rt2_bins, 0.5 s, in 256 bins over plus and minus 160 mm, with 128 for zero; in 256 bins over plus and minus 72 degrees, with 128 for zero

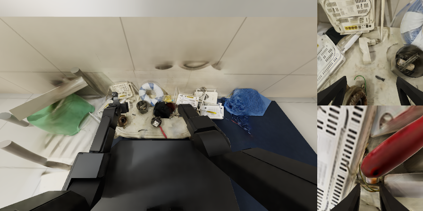R 580 -194 34, 35 -30 -89, -93 -7 -35, 25. L 544 287 200, 70 6 -71, 8 -100 -1, 69. Base. Camera 219 23 749, 51 1 -86, 0 -100 0

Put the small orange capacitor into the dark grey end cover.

0 132 121 117 127 128 129 192 128 128 128 128 128 128 78 128 128 128
